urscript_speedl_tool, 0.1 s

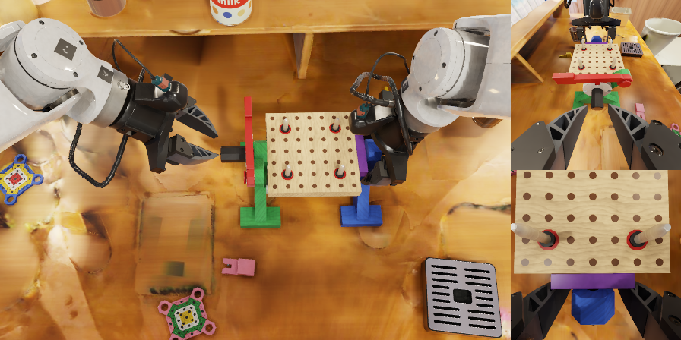R 187 686 332, -25 97 -1, -2 1 100, 64. L -68 621 328, 69 72 1, 2 -1 -100, 43. Camera 784, 0 91 42, 100 0 0

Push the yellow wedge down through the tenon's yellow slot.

speedl(in_tool([-0.002, -0.008, -0.105, 0.00, 0.00, 0.00]), a=5) # right
rq_move(71) # right
speedl(in_tool([0.000, 0.000, 0.000, 0.00, 0.00, 0.00]), a=5) # left
rq_move(133) # left
